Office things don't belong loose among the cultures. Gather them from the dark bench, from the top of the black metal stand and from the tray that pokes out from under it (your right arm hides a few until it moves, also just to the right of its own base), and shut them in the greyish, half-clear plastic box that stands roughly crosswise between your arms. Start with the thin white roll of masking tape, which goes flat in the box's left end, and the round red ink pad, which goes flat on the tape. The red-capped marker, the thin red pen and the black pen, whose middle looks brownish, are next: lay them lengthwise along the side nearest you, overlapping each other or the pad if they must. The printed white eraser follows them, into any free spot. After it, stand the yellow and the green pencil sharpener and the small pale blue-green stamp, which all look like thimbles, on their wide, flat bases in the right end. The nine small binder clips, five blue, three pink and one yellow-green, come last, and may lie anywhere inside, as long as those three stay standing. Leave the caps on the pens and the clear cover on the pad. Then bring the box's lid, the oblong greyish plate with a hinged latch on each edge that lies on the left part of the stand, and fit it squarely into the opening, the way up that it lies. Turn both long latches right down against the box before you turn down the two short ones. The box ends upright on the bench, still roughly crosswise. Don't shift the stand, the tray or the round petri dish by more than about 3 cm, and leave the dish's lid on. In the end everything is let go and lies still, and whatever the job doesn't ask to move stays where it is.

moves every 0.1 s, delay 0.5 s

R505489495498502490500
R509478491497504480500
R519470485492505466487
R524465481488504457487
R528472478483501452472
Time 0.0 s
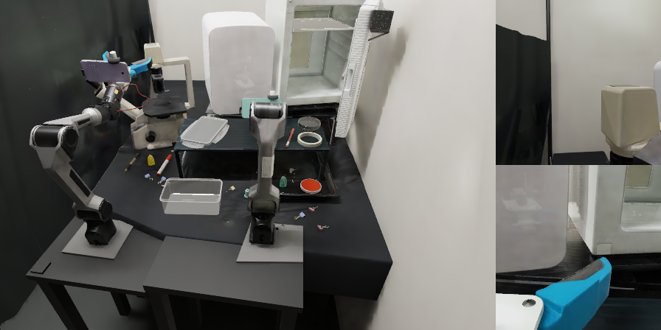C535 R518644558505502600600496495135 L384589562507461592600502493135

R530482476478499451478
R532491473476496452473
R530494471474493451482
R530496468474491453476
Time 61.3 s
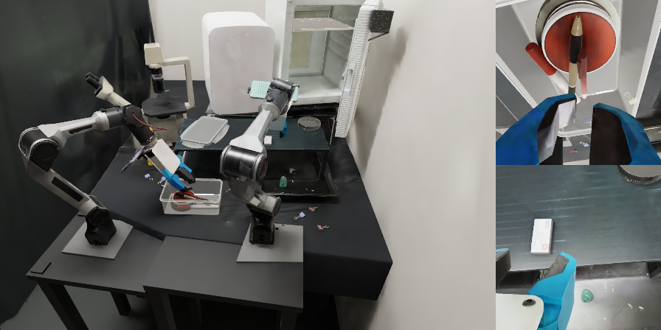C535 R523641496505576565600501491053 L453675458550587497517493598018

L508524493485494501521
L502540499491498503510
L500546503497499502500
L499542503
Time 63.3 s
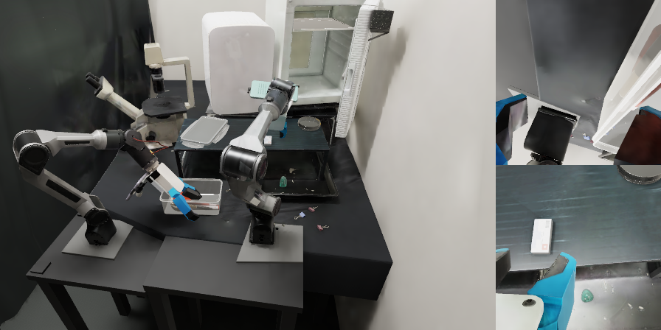C535 R523641496505576565600501491053 L461683439561577482494527596089

L496506501
L497506501
L497505500
L497505500
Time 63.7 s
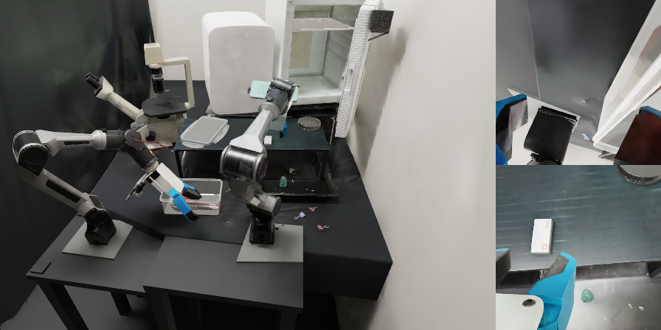C535 R523641496505576565600501491053 L461683439561578483494526596089

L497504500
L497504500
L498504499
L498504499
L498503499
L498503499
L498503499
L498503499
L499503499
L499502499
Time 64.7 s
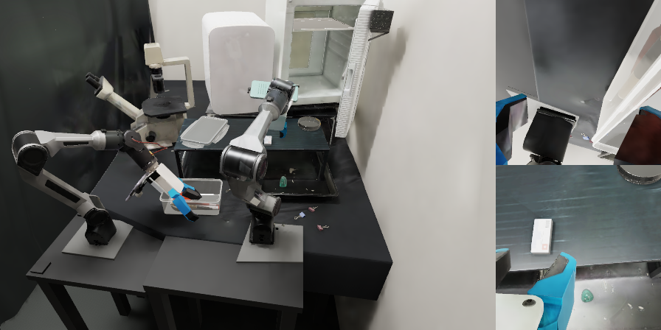C535 R523641496505576565600501491053 L461684439561578484494525597089

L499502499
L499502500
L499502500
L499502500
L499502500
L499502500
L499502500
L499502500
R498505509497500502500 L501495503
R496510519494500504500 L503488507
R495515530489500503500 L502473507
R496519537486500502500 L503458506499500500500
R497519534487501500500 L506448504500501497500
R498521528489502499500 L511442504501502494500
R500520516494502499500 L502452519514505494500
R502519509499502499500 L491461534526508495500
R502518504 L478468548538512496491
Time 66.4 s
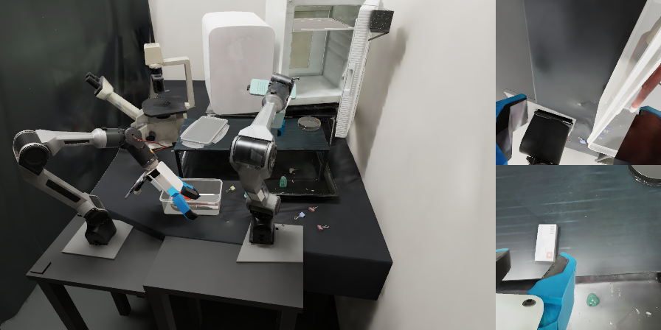C535 R521643503502581559600503493053 L459683440557580483492526596089

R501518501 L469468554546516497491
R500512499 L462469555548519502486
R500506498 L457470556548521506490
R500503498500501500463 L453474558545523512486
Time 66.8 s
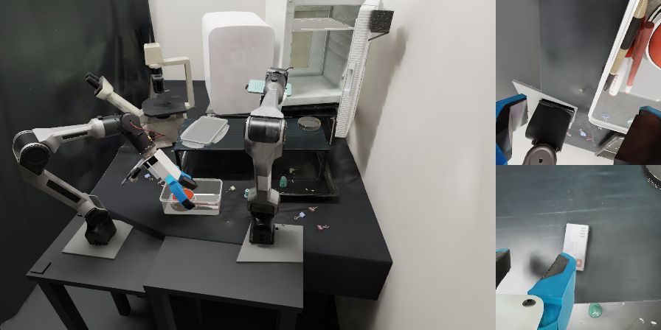C535 R520650512503587550600502492053 L457673443555582485492523597089

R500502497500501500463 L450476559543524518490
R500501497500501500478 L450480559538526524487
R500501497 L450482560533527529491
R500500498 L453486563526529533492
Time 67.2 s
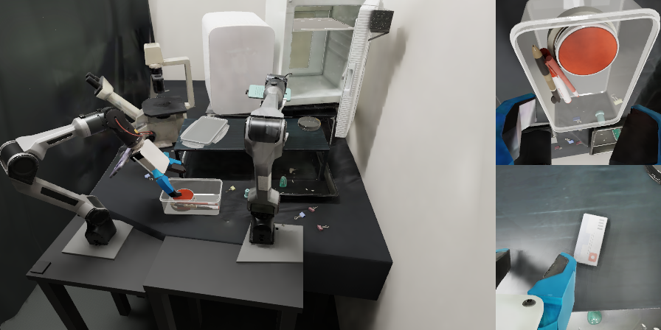C535 R521655513503587550600501491053 L443671459549586514508480598075

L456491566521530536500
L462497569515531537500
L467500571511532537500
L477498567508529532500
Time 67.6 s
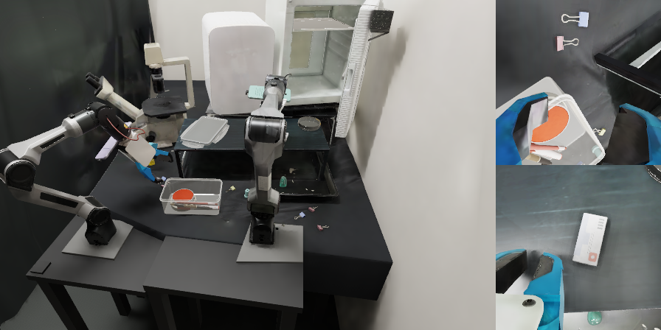C535 R521656513504587550600501491017 L424671478534586538540450577058

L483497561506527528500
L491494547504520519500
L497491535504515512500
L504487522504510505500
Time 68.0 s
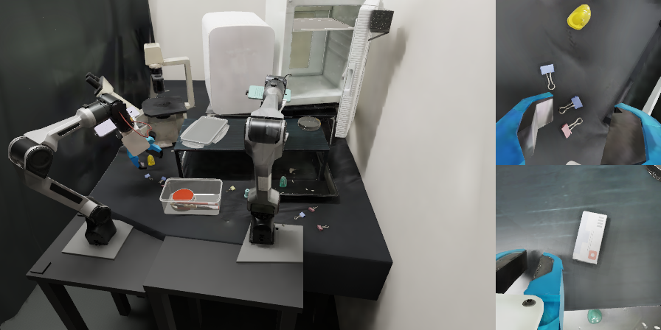C535 R521655513504586550600501490017 L406675497509589545580467551052

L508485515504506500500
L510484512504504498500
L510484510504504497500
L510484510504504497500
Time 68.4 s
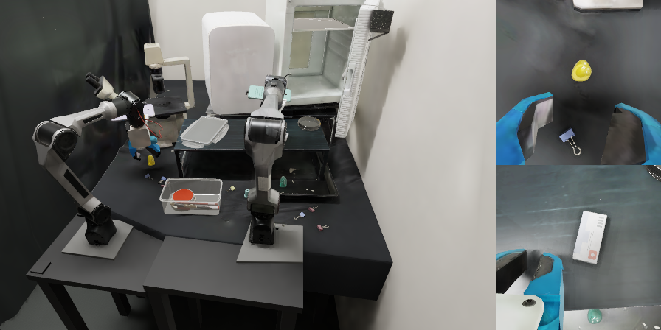C535 R521655513504586550600501490017 L398679512492589545595493529052

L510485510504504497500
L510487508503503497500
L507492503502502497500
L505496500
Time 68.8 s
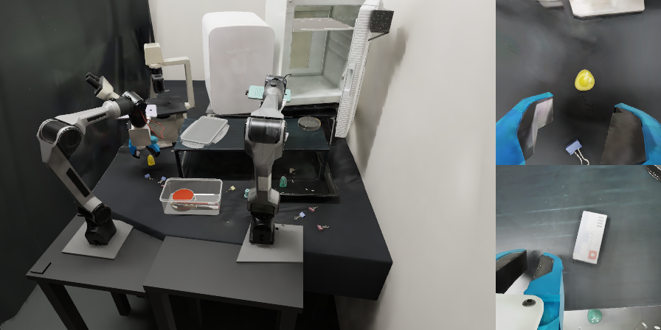C535 R521655513504586550600501490017 L396680515489588546597500524052

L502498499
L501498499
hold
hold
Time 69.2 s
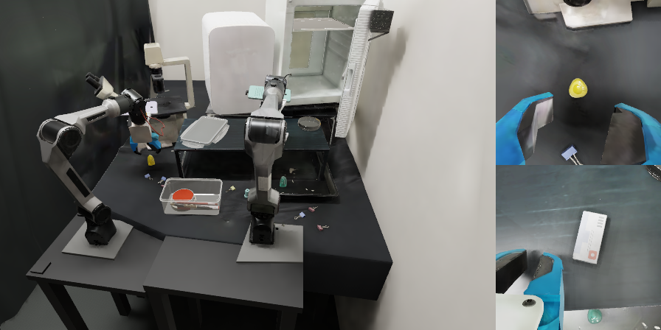C535 R521655513504586550600501490017 L398677518491587549598498521052

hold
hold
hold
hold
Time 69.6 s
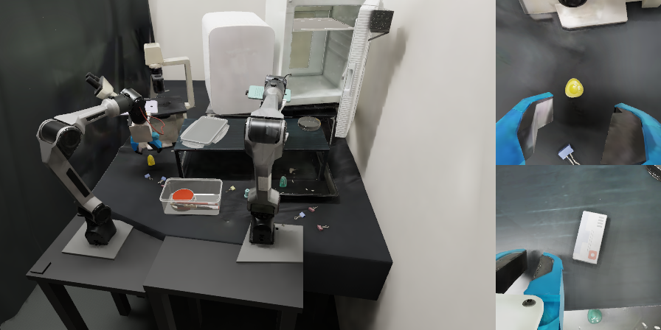C535 R521655513504586550600501490017 L399676518493587549598496520052

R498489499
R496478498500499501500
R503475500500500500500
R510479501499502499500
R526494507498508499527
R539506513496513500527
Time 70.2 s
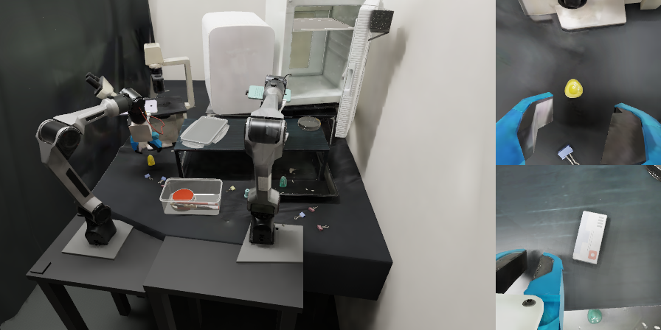C535 R521655513504586550600501490017 L399676518493587549598496520052

R546511515496517502524
R547509515496518503511
R531510512499512501505
R515514508501506500500
